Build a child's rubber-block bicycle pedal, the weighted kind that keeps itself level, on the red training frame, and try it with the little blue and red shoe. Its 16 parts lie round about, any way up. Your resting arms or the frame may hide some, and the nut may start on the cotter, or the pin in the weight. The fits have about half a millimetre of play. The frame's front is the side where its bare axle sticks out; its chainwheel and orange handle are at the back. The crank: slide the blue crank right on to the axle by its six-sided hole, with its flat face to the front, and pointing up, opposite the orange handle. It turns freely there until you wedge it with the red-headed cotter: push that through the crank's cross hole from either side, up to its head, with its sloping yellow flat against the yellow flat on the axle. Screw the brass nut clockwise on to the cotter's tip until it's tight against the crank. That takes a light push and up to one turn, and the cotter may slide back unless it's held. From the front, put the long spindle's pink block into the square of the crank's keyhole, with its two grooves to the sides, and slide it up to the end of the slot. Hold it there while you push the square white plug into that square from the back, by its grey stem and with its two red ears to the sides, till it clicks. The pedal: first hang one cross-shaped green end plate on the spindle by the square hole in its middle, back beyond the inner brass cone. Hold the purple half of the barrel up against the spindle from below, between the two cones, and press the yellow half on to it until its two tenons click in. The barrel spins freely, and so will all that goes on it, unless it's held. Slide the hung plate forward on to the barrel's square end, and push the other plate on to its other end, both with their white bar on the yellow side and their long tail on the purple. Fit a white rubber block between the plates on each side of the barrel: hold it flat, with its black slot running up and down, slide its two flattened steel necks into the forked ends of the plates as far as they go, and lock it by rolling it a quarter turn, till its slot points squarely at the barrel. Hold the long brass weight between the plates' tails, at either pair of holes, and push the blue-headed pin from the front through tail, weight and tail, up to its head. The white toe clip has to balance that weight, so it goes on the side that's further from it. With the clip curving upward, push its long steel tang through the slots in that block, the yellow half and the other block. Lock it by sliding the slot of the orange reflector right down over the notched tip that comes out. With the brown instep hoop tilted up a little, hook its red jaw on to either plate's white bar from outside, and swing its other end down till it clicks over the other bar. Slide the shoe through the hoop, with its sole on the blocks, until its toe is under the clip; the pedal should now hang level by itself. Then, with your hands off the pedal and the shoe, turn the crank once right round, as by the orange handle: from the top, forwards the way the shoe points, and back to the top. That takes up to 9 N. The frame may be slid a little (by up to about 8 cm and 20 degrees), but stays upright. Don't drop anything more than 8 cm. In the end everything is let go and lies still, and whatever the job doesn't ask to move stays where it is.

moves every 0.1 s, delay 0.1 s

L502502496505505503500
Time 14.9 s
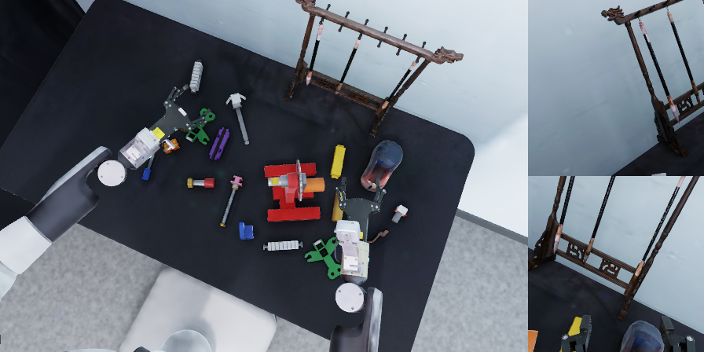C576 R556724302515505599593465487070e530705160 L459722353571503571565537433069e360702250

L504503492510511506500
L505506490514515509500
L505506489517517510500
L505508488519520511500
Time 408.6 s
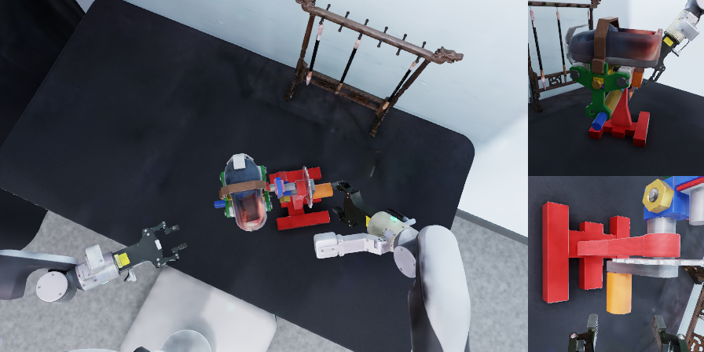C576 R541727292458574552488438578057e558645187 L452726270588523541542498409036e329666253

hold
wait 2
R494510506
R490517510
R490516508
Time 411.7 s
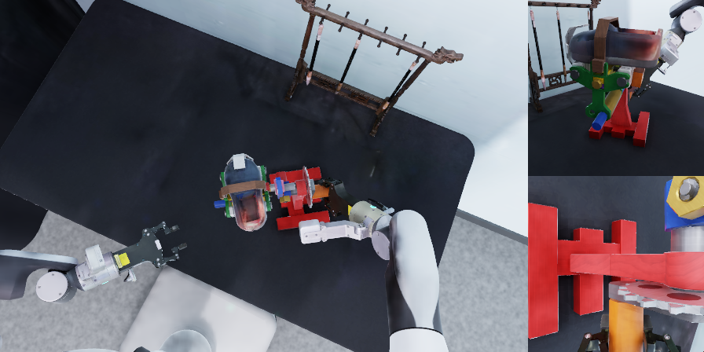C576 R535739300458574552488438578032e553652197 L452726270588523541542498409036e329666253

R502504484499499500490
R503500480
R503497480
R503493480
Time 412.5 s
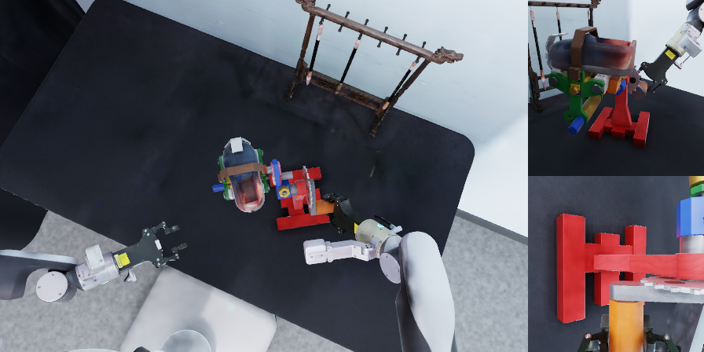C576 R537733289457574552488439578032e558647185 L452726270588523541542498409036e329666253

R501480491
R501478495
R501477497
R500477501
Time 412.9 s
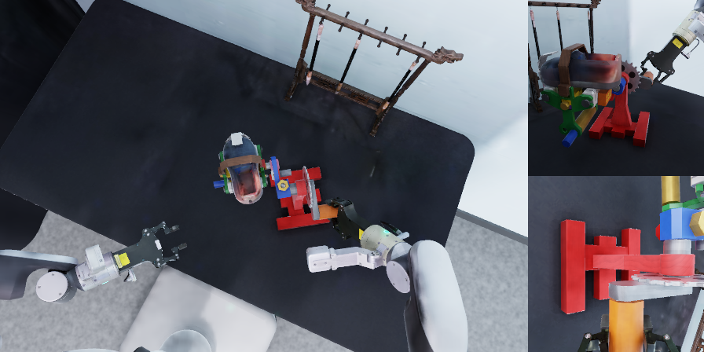C576 R537726285458574552488439578032e559643180 L452726270588523541542498409036e329666253

R499476503501500500490e501497493
R499477507e501498497
R498478510
R498481512
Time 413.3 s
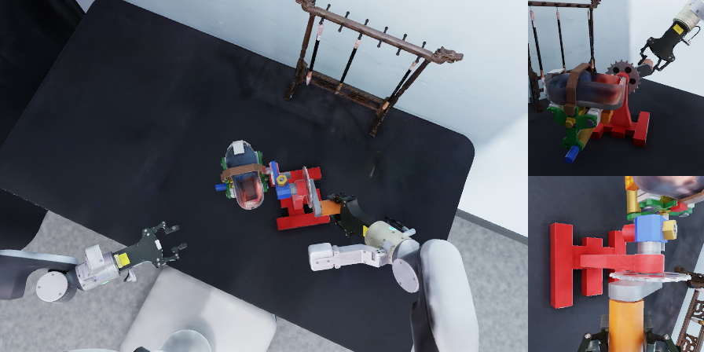C576 R537717287458574552488439578032e560642178 L452726270588523541542498409036e329666253

R497480515
R497482519
R496484521
R496489522
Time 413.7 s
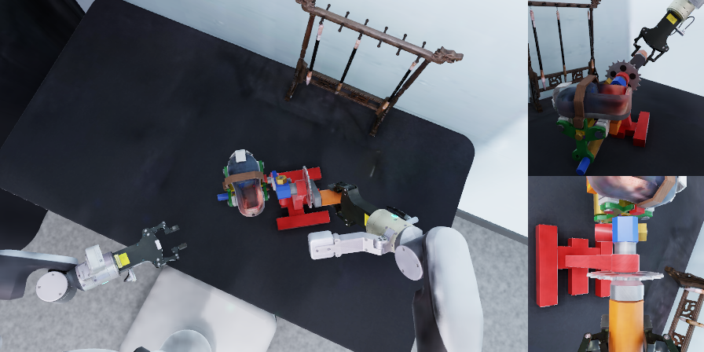C576 R536711292457574552488439578032e559640182 L452726270588523541542498409036e329666253

R496493522
R496497522
R496501522
R496505521
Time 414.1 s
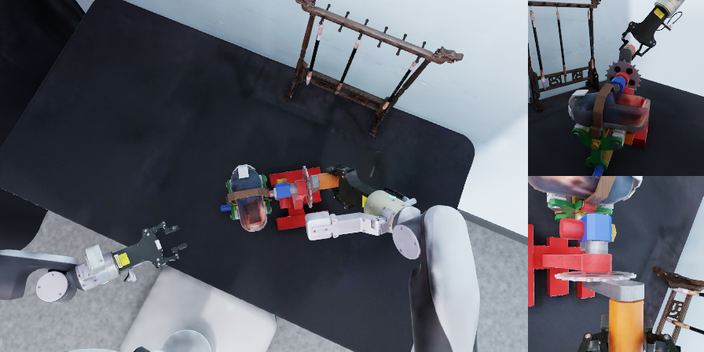C576 R535708300457574552488438578032e556639190 L452726270588523541542498409036e329666253

R495508521
R496512519
R496515518
R496519515
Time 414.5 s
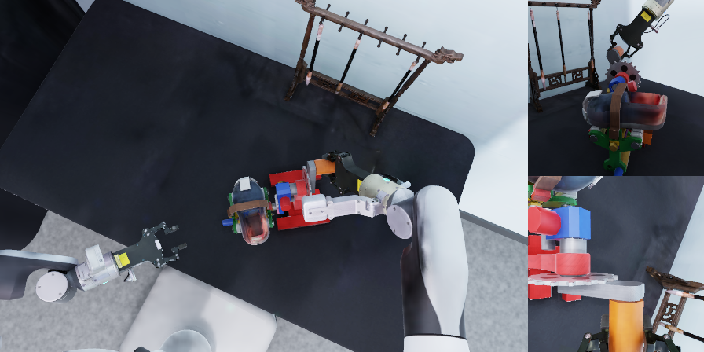C576 R534710308457574553488438577032e553642198 L452726270588523541542498409036e329666253

R496522513498500500490
R497525510
R497527507
R498530503
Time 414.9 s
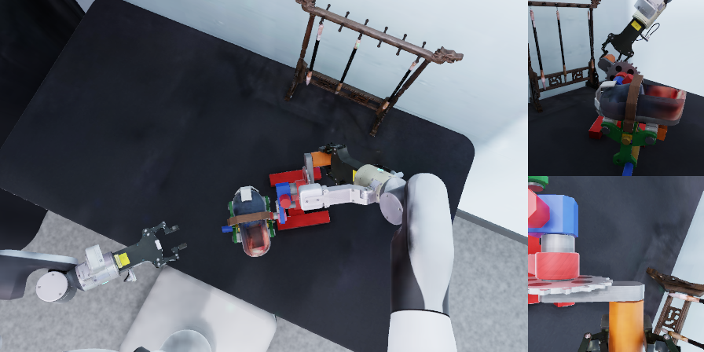C576 R533717314457574552488438578032e549646205 L452726270588523541542498409036e329666253

R499531500498499499490
R500532496497499499490
R500533493497500498490
R501533489497500498490
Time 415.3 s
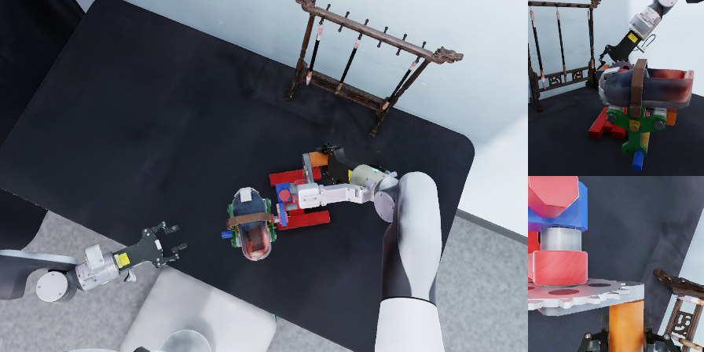C576 R533725316457573552488438577032e546650208 L452726270588523541542498409036e329666253

R502532486
R503530483e504514492
R503529480e506513489
R503527476
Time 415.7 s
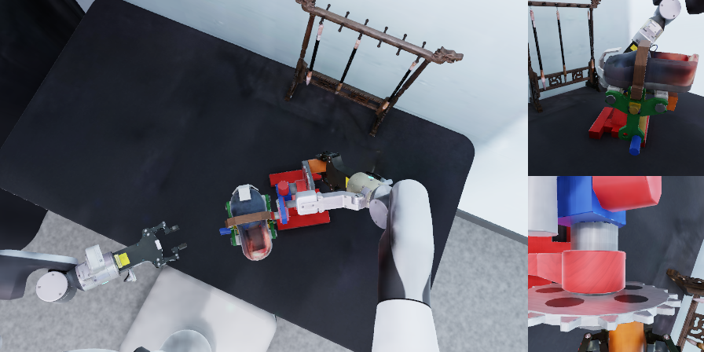C576 R533732313458574553488438577031e547654207 L452726270588523541542498409037e329666253

R503524474
R504520473
R503516474498499500490
R502511481
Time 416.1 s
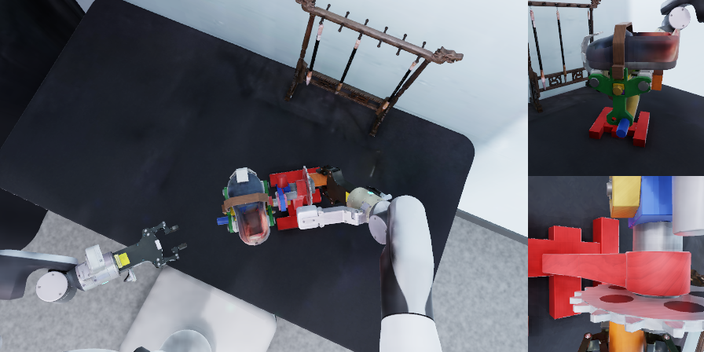C576 R534738306458574552488438578031e550655201 L452726270588523541542498409037e329666253

R502508483
R502507485
R502506485
R501506488
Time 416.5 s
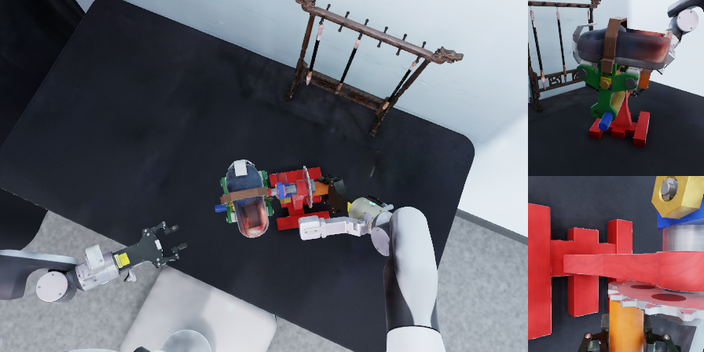C576 R535739301457574552489439578031e553655197 L452726270588523541542498409037e329666253

R501505489
R502504489
R502504488
R502503489
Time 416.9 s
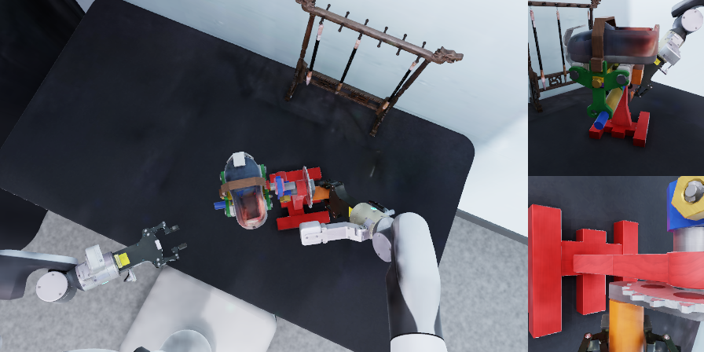C576 R535739298457574552489439578031e554654195 L452726270588523541542498409037e329666253

R501504492
R501504494
R501504496
R500505496
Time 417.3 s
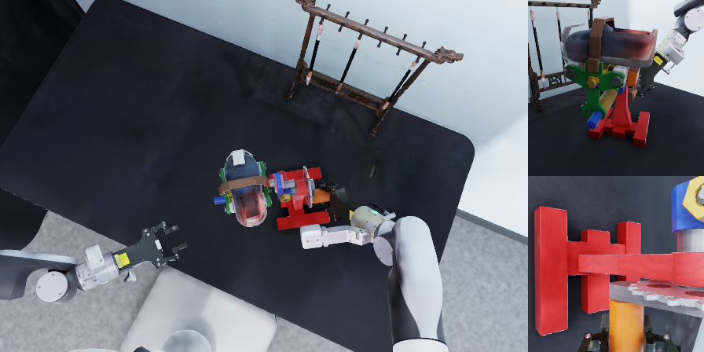C576 R536739297457574552489439578031e555654193 L452726270588523541542498409037e329666253

R500505496
R500505496
R500504496
R500504496
R500504496
R500504497
R500504497
R500504497
R500504497
R500504500500499500490
R499503502
R498502505
R498502504
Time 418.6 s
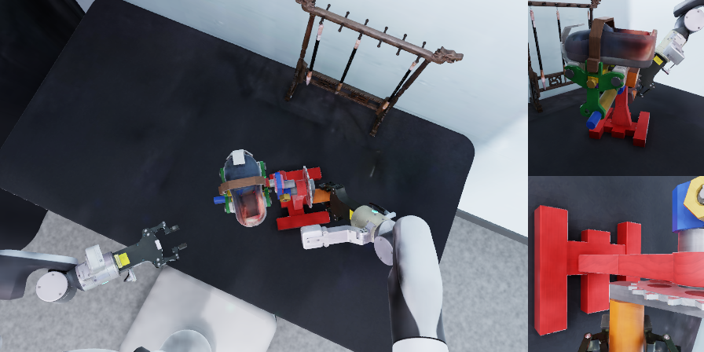C576 R535739297457574552488439578031e554654194 L452726270588523541542498409037e329666253

R498502505
R498502506
R498501505
R499501502
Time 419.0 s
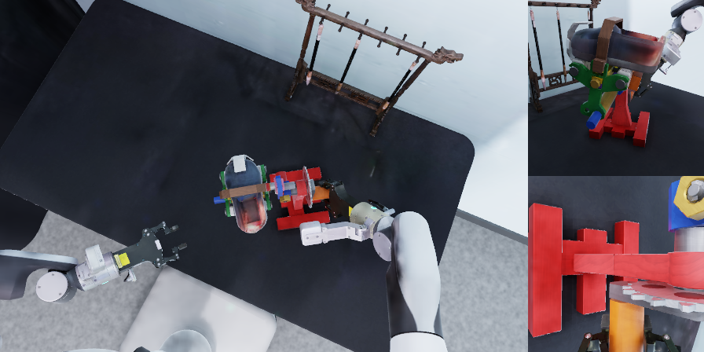C576 R535739299457574551487439578031e554654195 L452726270588523541542498409037e329666253

hold
hold
hold
hold
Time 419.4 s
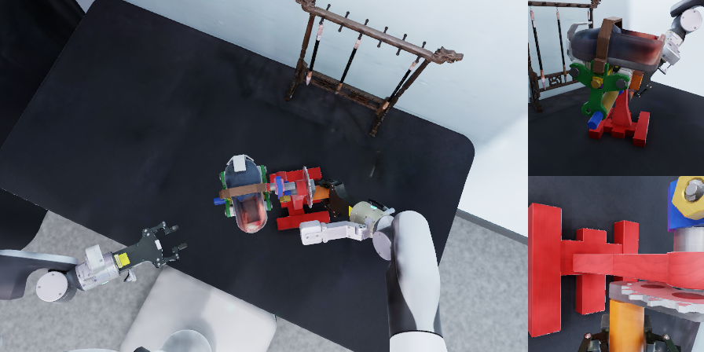C576 R535739299457574551487439578031e553654196 L452726270588523541542498409037e329666253

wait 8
R500500500
R500500500500500500525
R500500500500500500525
R500500501501500500522
R500496504501500500506
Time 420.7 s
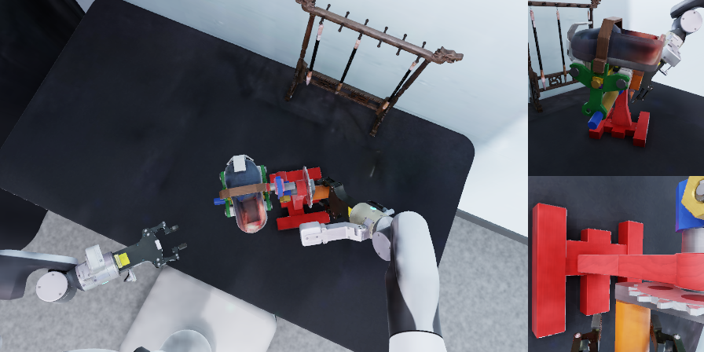C576 R535740298457575551487440579051e553655196 L452726270588523541542498409037e329666253

R500497503
R500496502
R501497502
R505490496
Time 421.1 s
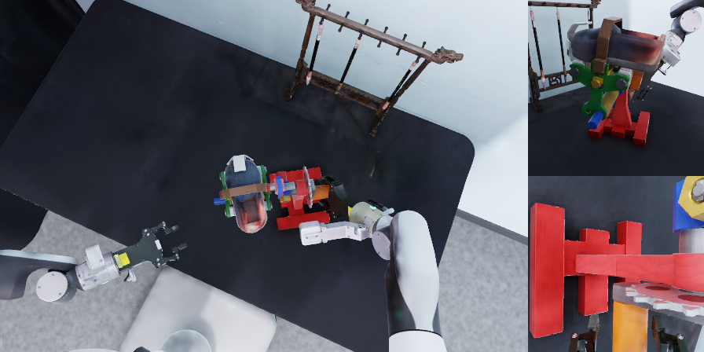C576 R535740299457575551487439578054e554654195 L452726270588523541542498409037e329666253

R509483490
R514476485
R515474484
R515475485
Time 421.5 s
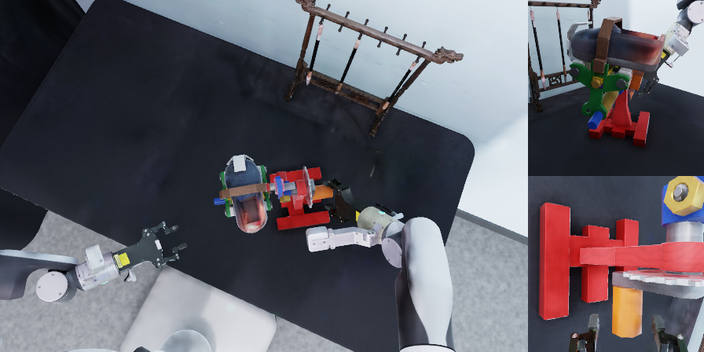C576 R539733294457575551487439578054e556651190 L452726270588523541542498409037e329666253

R513477486
R507487492
R502495498
hold
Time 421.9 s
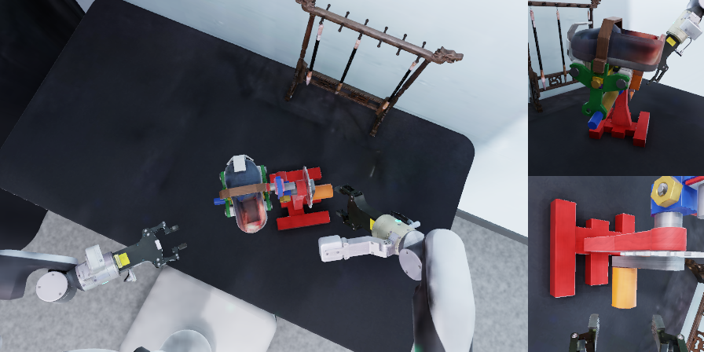C576 R543726290457575551487439578054e558648185 L452726270588523541542498409037e329666253

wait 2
R494510507
R489518513501500501500
R490517509
R493516506
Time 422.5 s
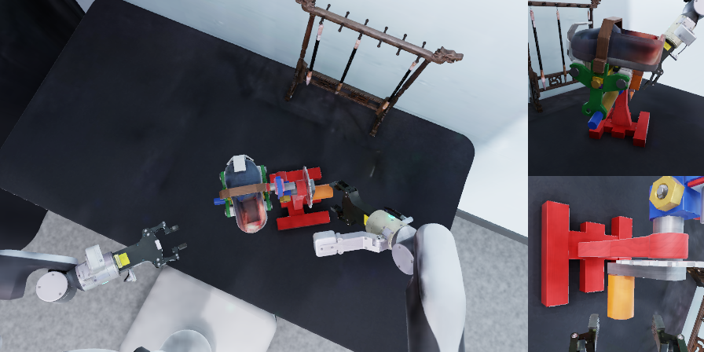C576 R540730293456574552487438577054e557649188 L452726270588523541542498409037e329666253

R494514508
R492514508
R494512506
R496510505500501500500
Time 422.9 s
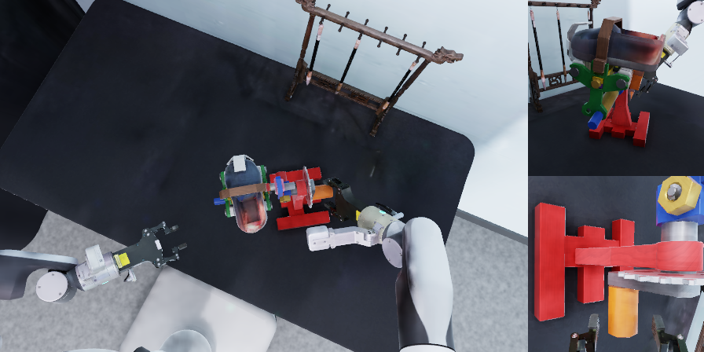C576 R537734296456573552488438577054e555652192 L452726270588523541542498409037e329666253

R497507503
R497506502
R498507503
R497508504
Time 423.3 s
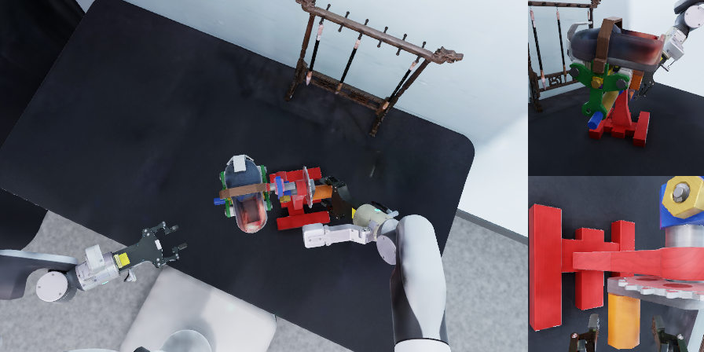C576 R536737298457573552488438577054e555653193 L452726270588523541542498409037e329666253

R497508504
R498505502
R500503500
hold
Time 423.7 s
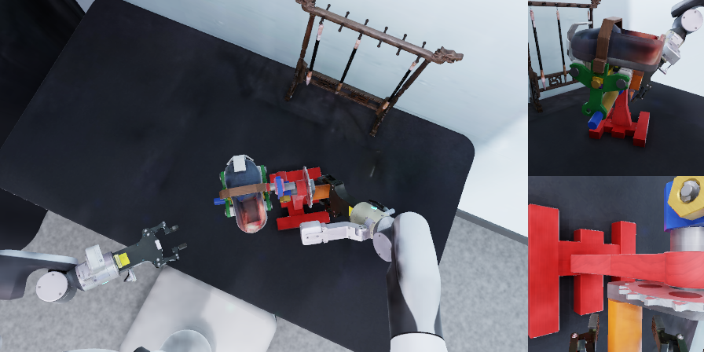C576 R535739299457573552488438578054e554654195 L452726270588523541542498409037e329666253

hold
hold
R500501500500500499460
R500501500500500500460
R499500500500500500460
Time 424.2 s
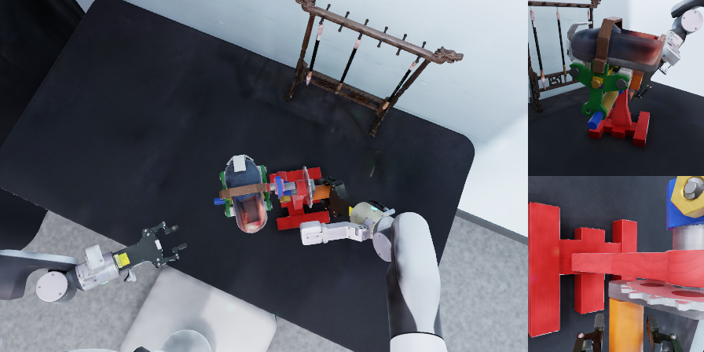C576 R535739299457574552488438578037e554654195 L452726270588523541542498409037e329666253

R500500500500500500470
R500500500500500500470
R500500500500500500470
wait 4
R500502498
R501503495499500500490
R501505493
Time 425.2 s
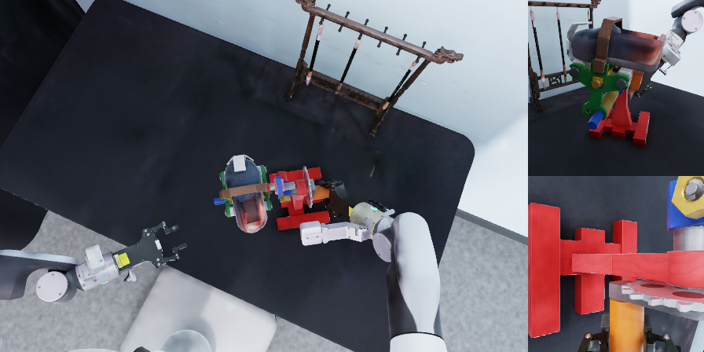C576 R535739299457573553488438577031e554654195 L452726270588523541542498409037e329666253

R501506493
R501505493
R501505492
R501505492
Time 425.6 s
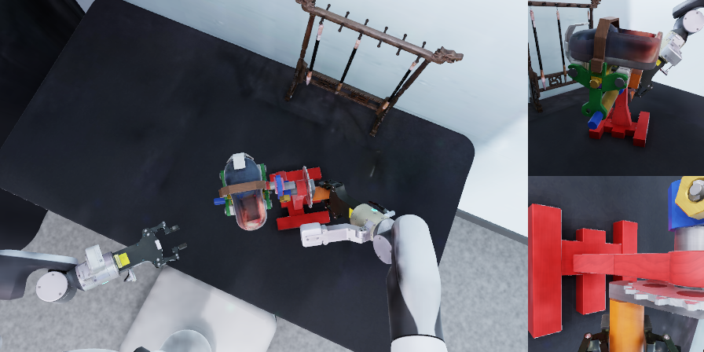C576 R535739298457573553489437577031e554654194 L452726270588523541542498409037e329666253

R501505494
R501505495
R501505495
R501505495
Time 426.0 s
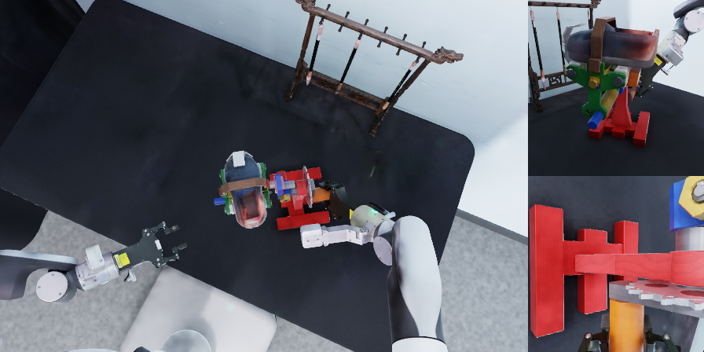C576 R535739298457573553489437577031e554654193 L452726270588523541542498409037e329666253

R501505495
R501505495
R501505495
R501505496
R501505496
R501505496
R501505496
R501505496
R500503498
R500500500500500500490
R500501500500500500525
R500501500500500500525
R500501500500500500522
R500498502501500500507
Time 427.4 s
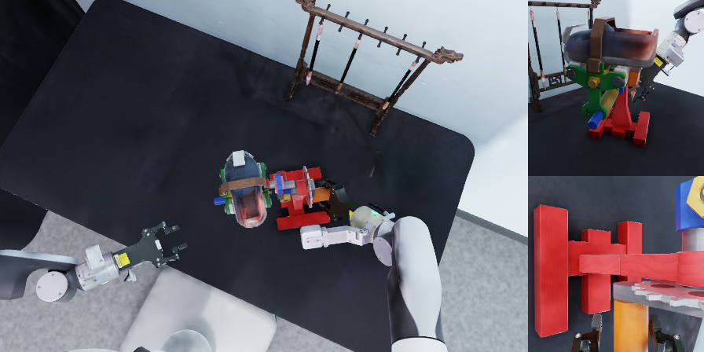C576 R535740297457574552489438578051e554654193 L452726270588523541542498409037e329666253

R500498502
R500498502
R500498502
hold
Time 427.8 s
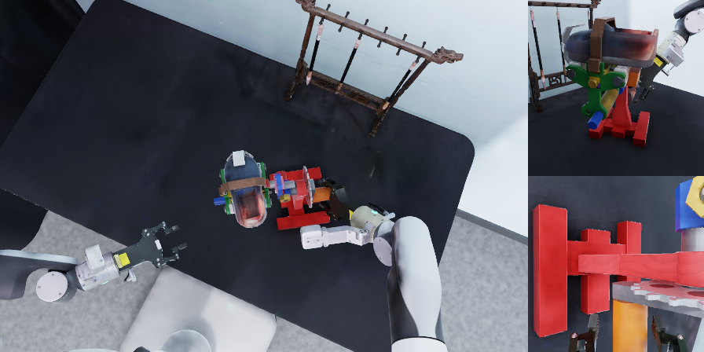C576 R535740297457573553488438577055e555654193 L452726270588523541542498409037e329666253

R505491495
R509484489
R514476485
R515473484
R515474485
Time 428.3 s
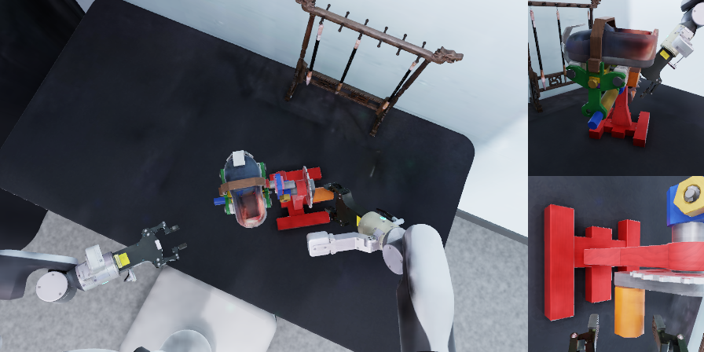C576 R539734293457573552488438578055e557651188 L452726270588523541542498409037e329666253

R513477487
R507486493
R503493499
R499498500
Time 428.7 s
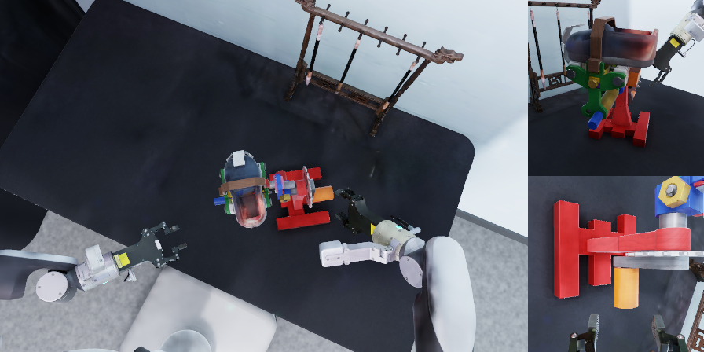C576 R543727288457573553489438577055e559648182 L452726270588523541542498409037e329666253

hold
hold
hold
hold
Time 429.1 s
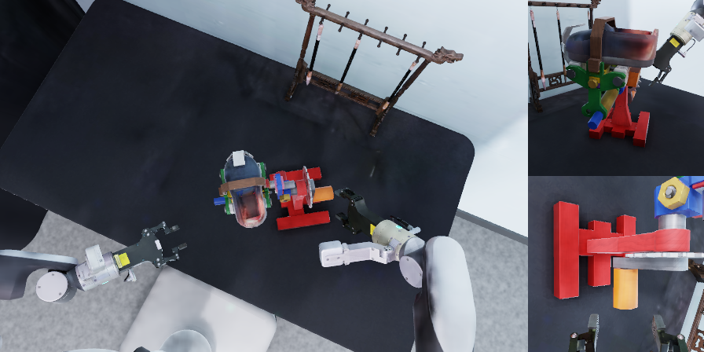C576 R543727288457573553489437577055e559648182 L452726270588523541542498409037e329666253

hold
hold
hold
hold
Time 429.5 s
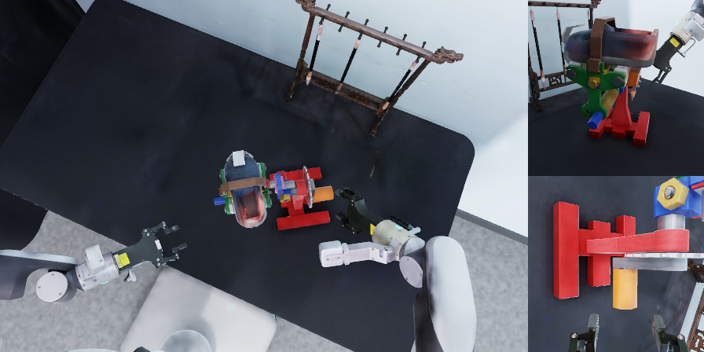C576 R543727288457573553488437577055e559648182 L452726270588523541542498409037e329666253

hold
hold
hold
hold
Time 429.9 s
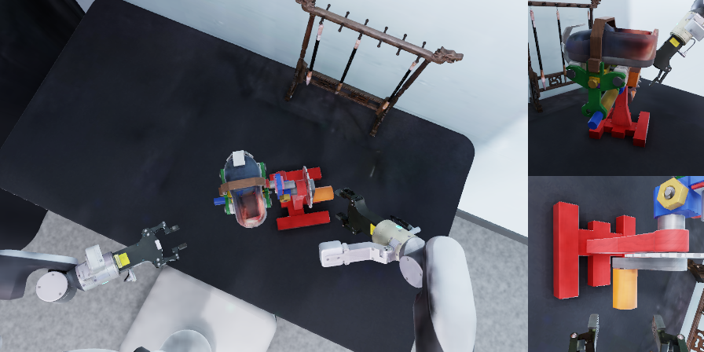C576 R543727288457573553489437577055e559648182 L452726270588523541542498409037e329666253

done
